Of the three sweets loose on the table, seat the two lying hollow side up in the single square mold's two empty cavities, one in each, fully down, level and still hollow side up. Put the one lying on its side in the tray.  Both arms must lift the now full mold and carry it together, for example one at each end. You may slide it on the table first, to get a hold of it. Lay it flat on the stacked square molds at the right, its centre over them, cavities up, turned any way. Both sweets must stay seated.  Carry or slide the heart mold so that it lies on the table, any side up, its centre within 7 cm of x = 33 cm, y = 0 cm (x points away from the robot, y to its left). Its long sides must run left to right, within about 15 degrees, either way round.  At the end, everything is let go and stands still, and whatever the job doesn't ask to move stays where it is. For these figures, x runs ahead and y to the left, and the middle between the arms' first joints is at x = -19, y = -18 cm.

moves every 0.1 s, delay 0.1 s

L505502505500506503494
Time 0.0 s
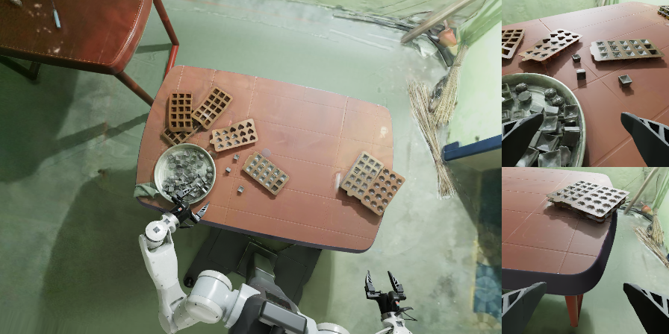C582 R634804183502560580600499498083e565780096 L447803263556559558572500430083e431779151

L509504510499512506494
L515506516499520509491
L519508520499525512494
L521509523498527513492e455469557
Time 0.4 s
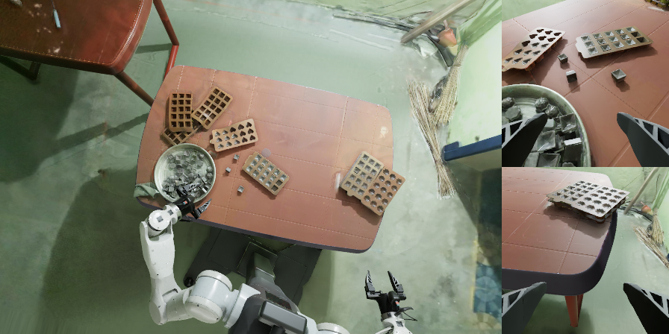C582 R634804183502560580600499498083e565780096 L453805268561566544554507416073e422775162

L521510524498528513494e459461564
L519512523498528514491
L519511523498528514494
L518510524498528514492
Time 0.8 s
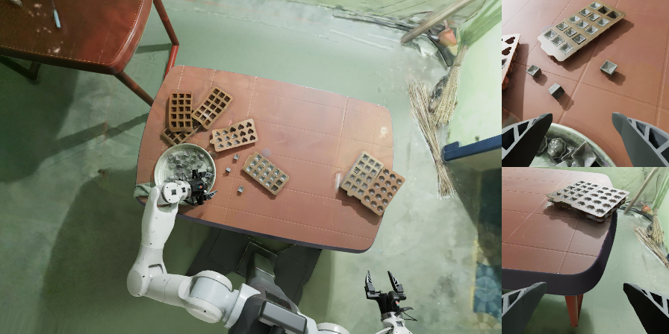C582 R634804183502560580600499498083e565780096 L462809278559579516512511401063e408762189

L517510524498527514494e505452574
L515509525499526514491e525490563
L516508528499529515494e543516561
L519505529499528513491e545509559
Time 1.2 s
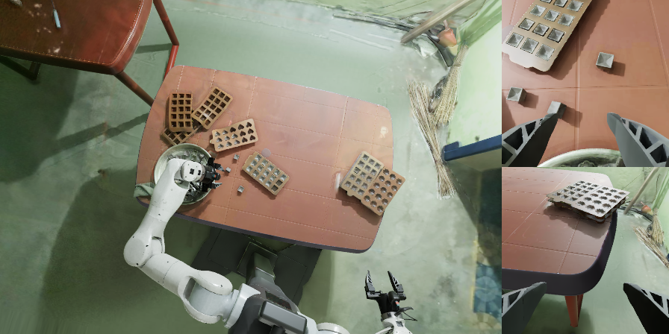C582 R634804183502560580600499498083e565780096 L469813285547588494474507404052e411750214

L520502528500526512494e540489556
L512499522501518509492e527481539
L505499514500510506494
L501500506500504503500
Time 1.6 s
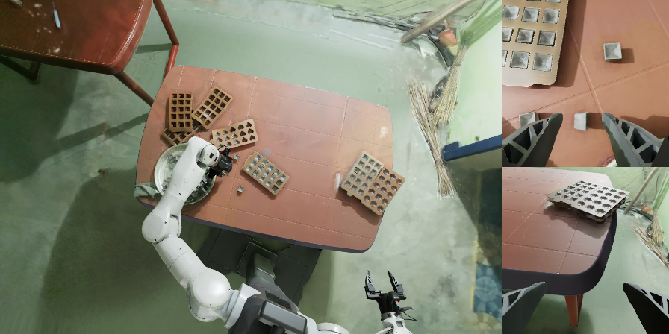C582 R634804183502560580600499498083e565780096 L475815293530594482446501416041e424749231

hold
hold
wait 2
L497509500
L495517500500499500500
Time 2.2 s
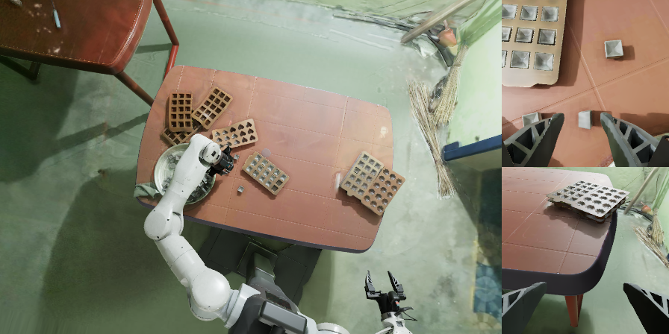C582 R634804183502560580600499498083e565780096 L476815294529594481444501417040e425749233

L495520498
L498517498
L501515498e501496503
L501514499e502494504
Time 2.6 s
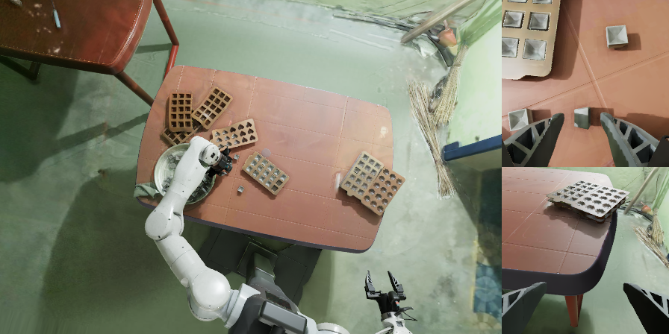C582 R634804183502560580600499498083e565780096 L475822294529594482445501417040e425750233

L498507501500499501469
L499502500499499500469
L500499500499500500483
L500500500500500500493
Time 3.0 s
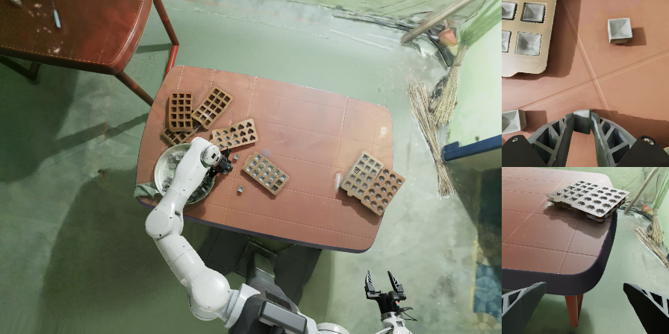C582 R634804183502560580600499498083e565780096 L474825294528594481445500416016e426748234

L501500500500500500493e499493502
L501500499500500500493e499493502
hold
hold
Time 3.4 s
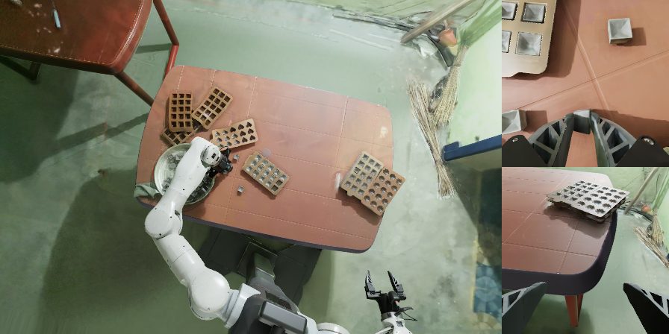C582 R634804183502560580600499498083e565780096 L474825294528594481445500416016e425747234

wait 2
L500489500500498500490
L500478500500497500490
L495464501500487500490
L490456500500478500490
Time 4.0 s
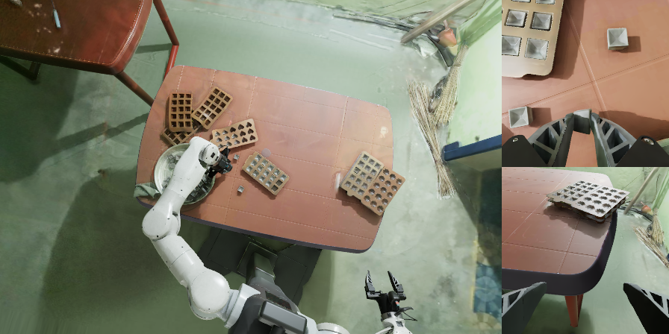C582 R634804183502560580600499498083e565780096 L474818294529594483451500413016e423744232

L471465499501474500490
L458480498501474499490
L446494497499474500490
L446500497499476500490
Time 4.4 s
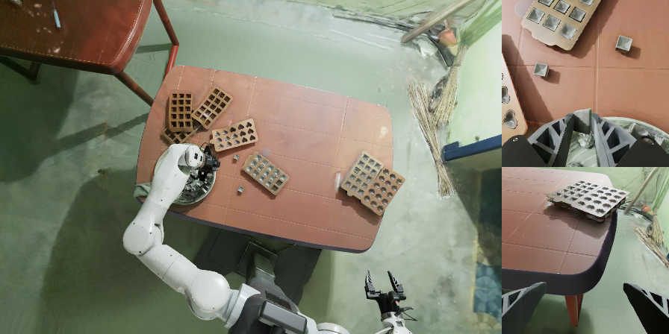C582 R634804183502560580600499498083e565780096 L460806294534594496487500401016e412736222

L444503497500476501490
L443503497500476501490
L443503497499476501490
L442503497499476501490
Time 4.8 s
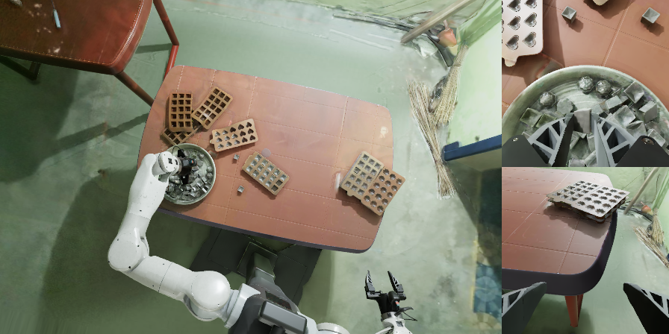C582 R634804183502560580600499498083e565780096 L437806293534594509524501403016e405727211

L442503497499476500490
L441503497499475500490
L448511498500476501490
L455520498500479501490
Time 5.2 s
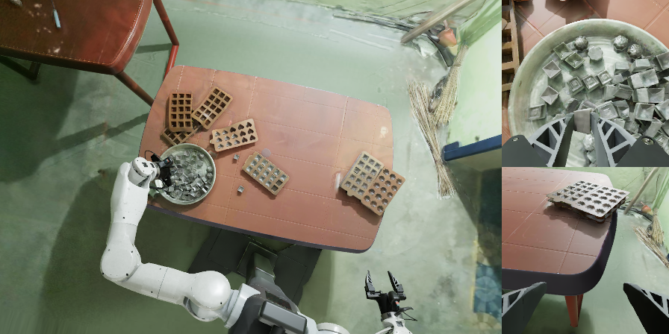C582 R634804183502560580600499498083e565780096 L414808293529594520556500417016e402722206

L472528497499489501490
L484531499499497501490
L497525500
L497518499
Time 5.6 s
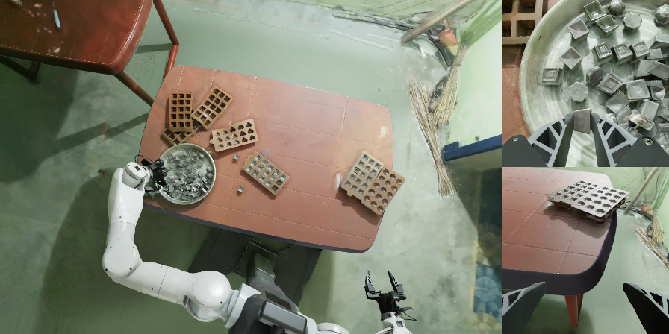C582 R634804183502560580600499498083e565780096 L404818292525594523567500426016e403724207

L498513500
L500512499
L500506500500500500514
L500503500500500500511
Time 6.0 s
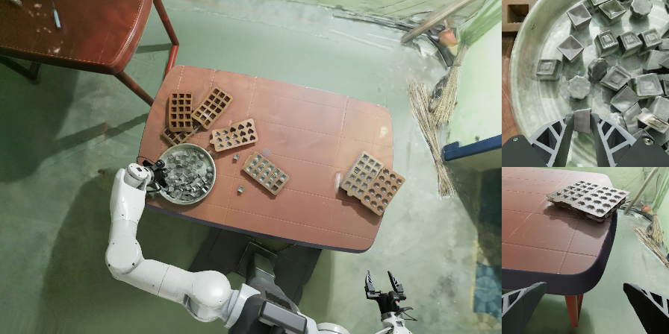C582 R634804183502560580600499498083e565780096 L403823292525594523568500426017e403725208

L500501501500500500507
hold
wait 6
L500488500
L501475500500499499500
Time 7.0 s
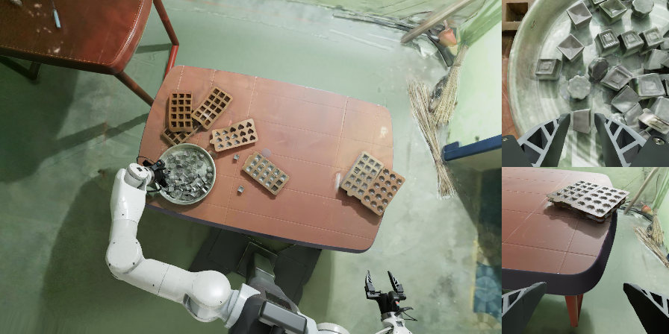C582 R634804183502560580600499498083e565780096 L403823292525594523568500426026e403725208

L516467505503494499500
L534468507504491498500
L554483509503493497500
L560497511503493498500
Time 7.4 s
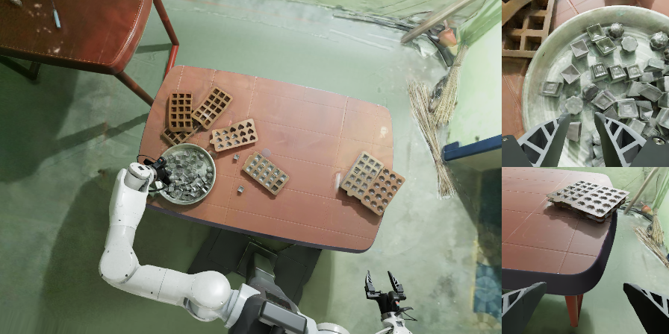C582 R634804183502560580600499498083e565780096 L411812294524593528575501434026e402721204

L565503511503494497506
L564504510502494497506
L563504510502493498505
L562503510503493498500
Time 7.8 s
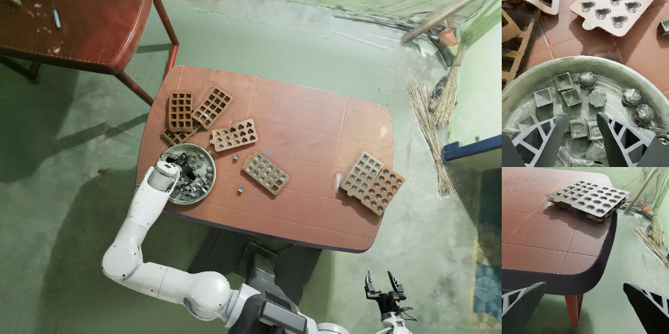C582 R634804183502560580600499498083e565780096 L436812300523591535583501444032e403724207

L562502510503494498500
L562502510502494498500
L561502510502493497500
L558502510503493498500
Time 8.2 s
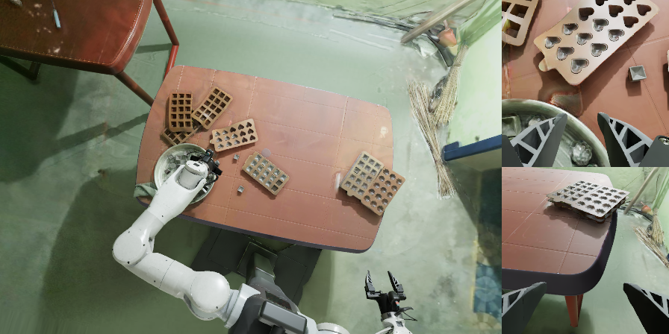C582 R634804183502560580600499498083e565780096 L461814305521589541589501454033e408732216

L549501509503495498506
L543500507502496498506e518526517
L528500506501496499505e514522511
L519503502500497499500
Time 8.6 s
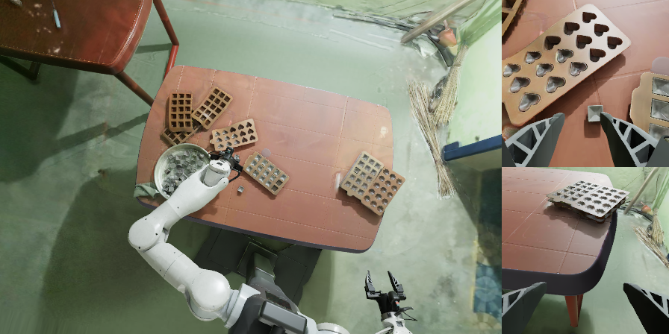C582 R634804183502560580600499498083e565780096 L481814309519587546592500461039e415741225

L506500503
L502499501
L499499501
L499499501
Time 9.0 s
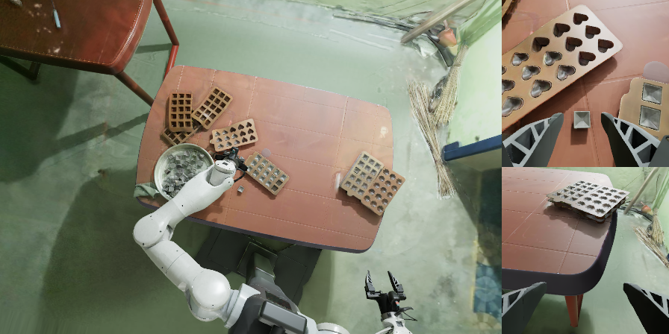C582 R634804183502560580600499498083e565780096 L484815309519587546593500463040e417744227

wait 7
L500508501500498500500
L501517502500497500500
L502521499
L501518499
L501516499
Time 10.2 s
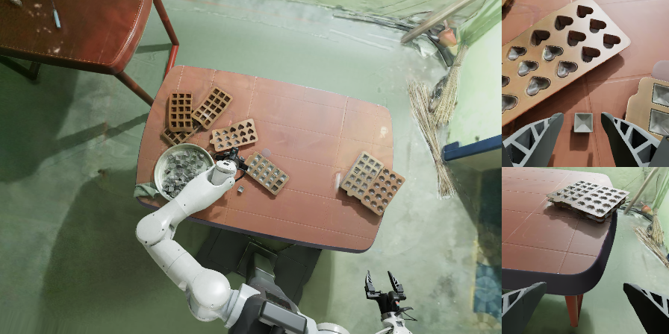C582 R634804183502560580600499498083e565780096 L484820310517586547594500465040e418746228

L502515498
L501509498500500500473
L501504498500500500473
L501502499500501500485
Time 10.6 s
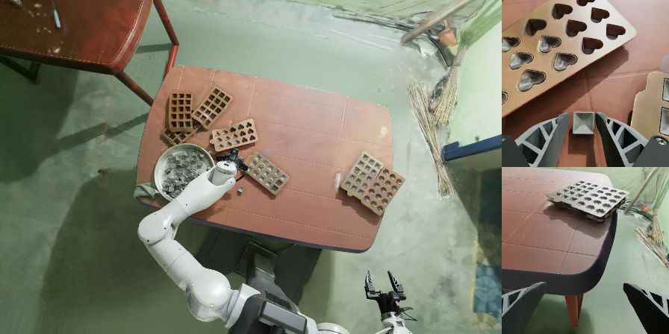C582 R634804183502560580600499498083e565780096 L484824310517586547594500466025e419747228

L501501498499501500493
L501501498499500500493
L501502498499500500493
L501502499
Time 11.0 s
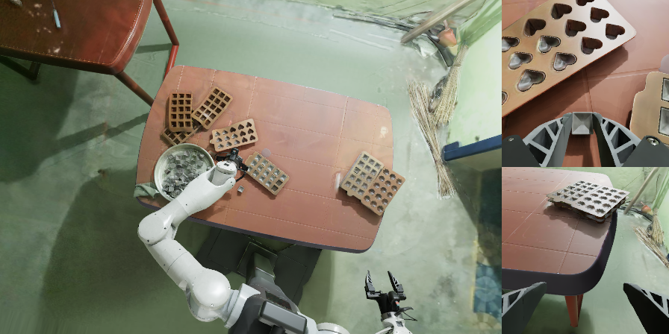C582 R634804183502560580600499498083e565780096 L484824310517586547594500466021e419747228

L501501499
L501501498
L501501498
L501501498
L501501498
L501501499
L501501499
L501501499
L501501499
L501501499
L501501499
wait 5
L501490499
L502478499500502500490
L513475491502504500490
L525480481502506500490
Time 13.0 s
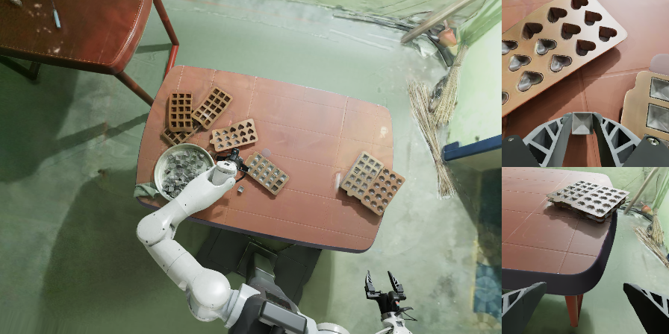C582 R634804183502560580600499498083e565780096 L486820308518587546593500463021e419746228

L536490472501507500490
L537494472501506500490
L539497470500507499490
L537498470501507499490
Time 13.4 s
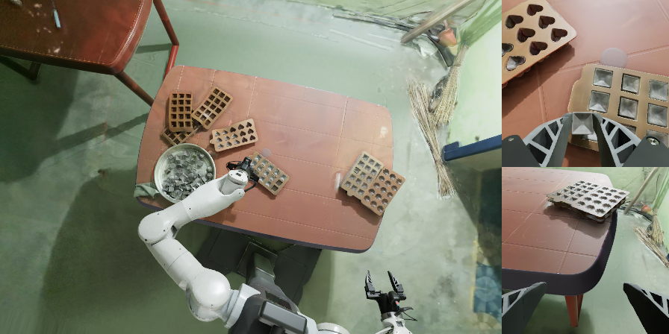C582 R634804183502560580600499498083e565780096 L499817297522587544589500455021e420748229

L537498470501506500490
L538498469500506500490e515519505
L537497470500506499490e517520504
L536498470500506499490
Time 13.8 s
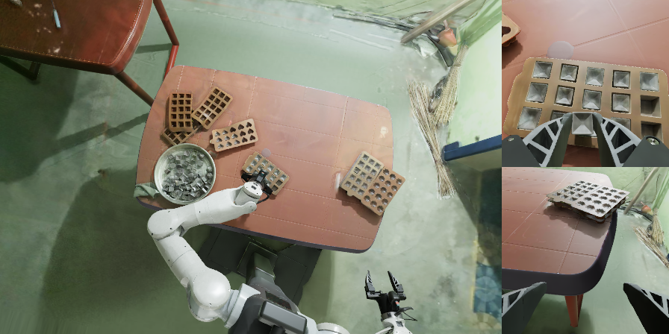C582 R634804183502560580600499498083e565780096 L515817284526587542585500447021e426754231

L531498475501505500490
L527499478501504500490
L518501487501503499490
L512503492500503499490
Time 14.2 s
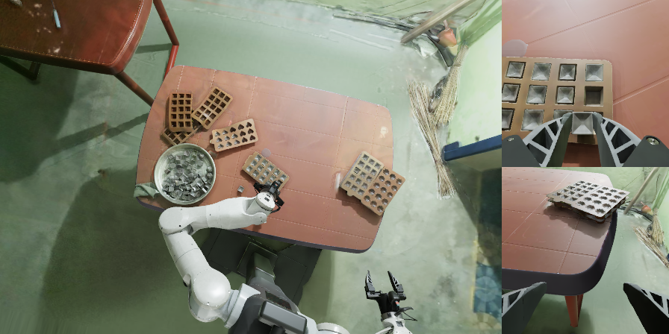C582 R634804183502560580600499498083e565780096 L528817274530587540580500440021e433759234

L504502498
hold
L498499503
L499499503
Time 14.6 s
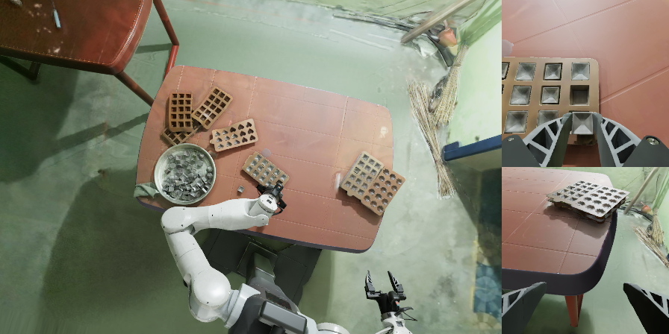C582 R634804183502560580600499498083e565780096 L530818272531587539579499438021e434760234

L499499503
L499499503
L499499502
L499499502
L499499502
L499499502
L499499502
L499499502
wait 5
L500501500
L499503501
L499504500
L499505499
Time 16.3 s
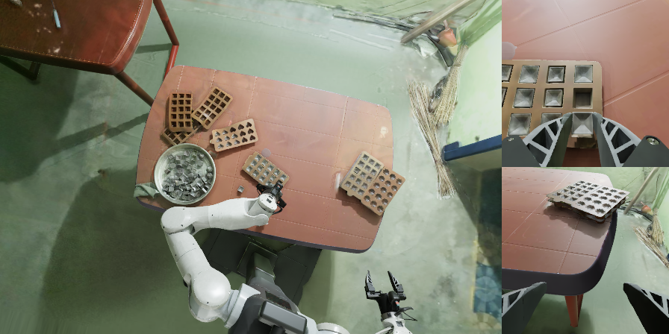C582 R634804183502560580600499498083e565780096 L530818273531586540579500439021e434760234

L500504499
L500505499
L500505498
L501506497
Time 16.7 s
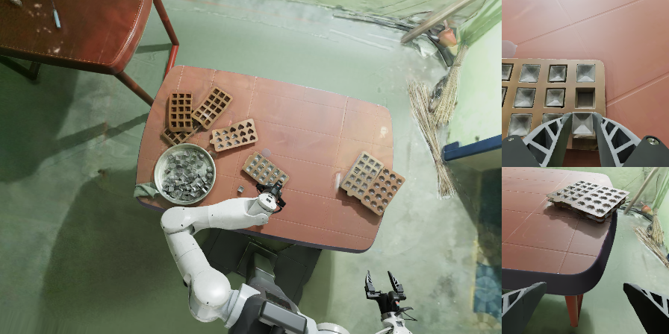C582 R634804183502560580600499498083e565780096 L529819274531586540579500439021e434761234

L501504498
L501504497
L501505497
L501506497
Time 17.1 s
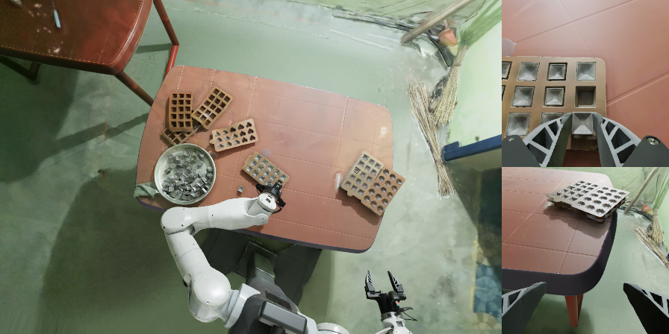C582 R634804183502560580600499498083e565780096 L529820274531586540579500439021e434761233

L501504498
L502502497500501500514
L502502497500501500510
L502502497499501500505
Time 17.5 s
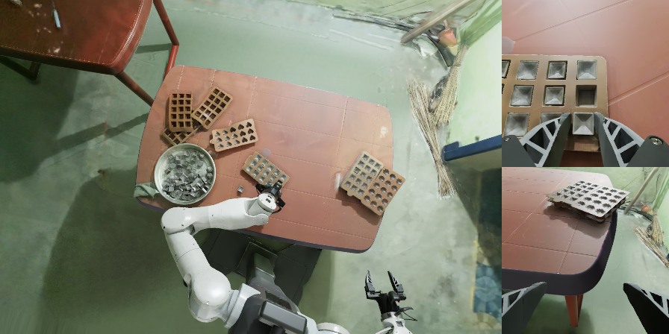C582 R634804183502560580600499498083e565780096 L529821274531586540579500439027e434761233

L502501497
L501501497
L501500498
L502500498
L502500498
L501501498
L501501498
L501501498
L501501498
L501501498
L501500498
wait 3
L500490499500499500500
L499479499500498500500
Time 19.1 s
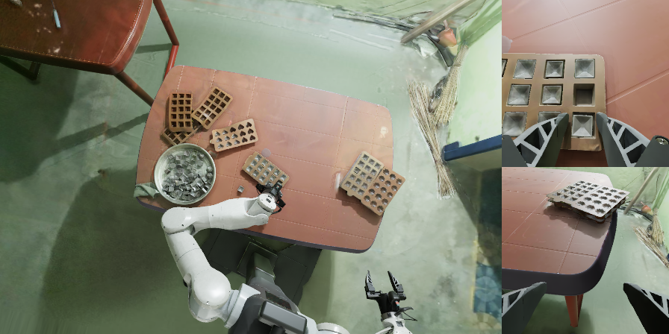C582 R634804183502560580600499498083e565780096 L529821273531587539579500439030e433761233

L483475501501496499505
L465479501501495500505
L453491499501495500505
L449499497500495500500
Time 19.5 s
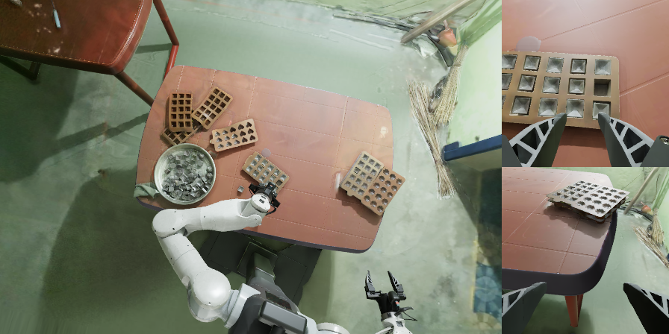C582 R634804183502560580600499498083e565780096 L519813273528587541582500443035e426755230

L448503497500495501500
L453502498501496500500
L460503497500496500505
L467502498500497500505
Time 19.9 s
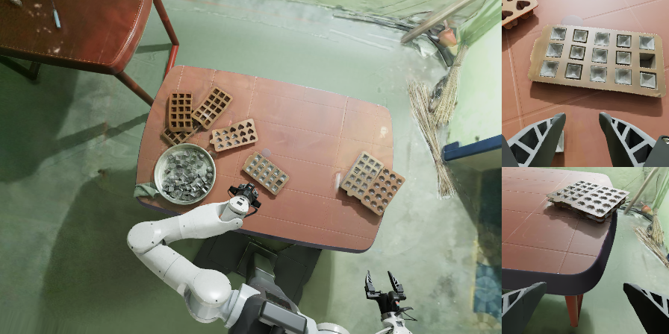C582 R634804183502560580600499498083e565780096 L499814272525587543586500449037e412742220

L477501499500498500505
L483501499
L493500499
L498500500
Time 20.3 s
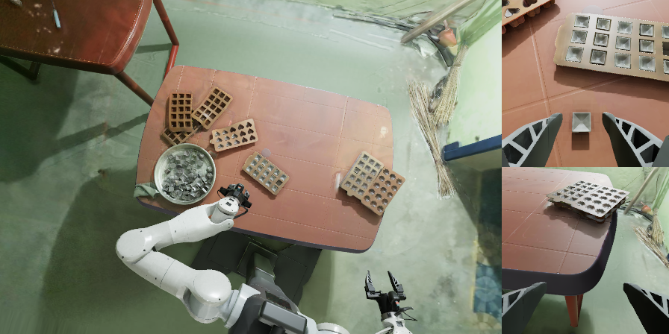C582 R634804183502560580600499498083e565780096 L490815271524587544587500451043e407734215

hold
hold
L501509500
L501517500500499500500
L500519500
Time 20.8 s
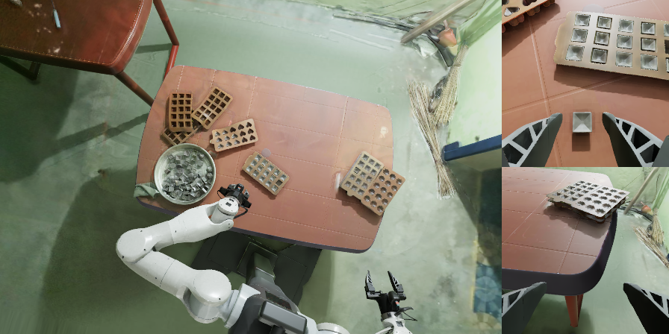C582 R634804183502560580600499498083e565780096 L490817271524586544587500451043e407735215

L499517501
L499515501
L499513500
L499507501500499500473
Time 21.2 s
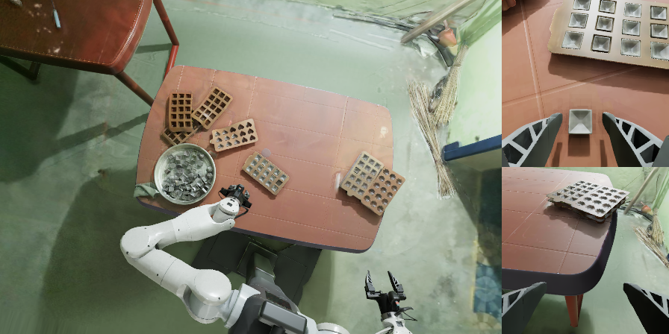C582 R634804183502560580600499498083e565780096 L490824271524587544588500452043e408738217

L499502500500499500473
L499500501500500500486
L499500500500500500493
L499500500500500500493
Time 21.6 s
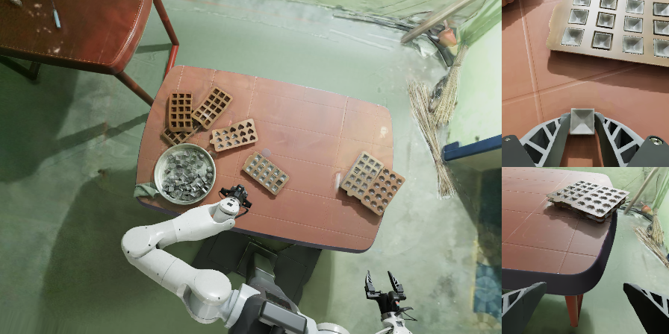C582 R634804183502560580600499498083e565780096 L490825271524587544588500452024e409739217

L499500501500500500493
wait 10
L500490500
L500480500
L518477502501503499490
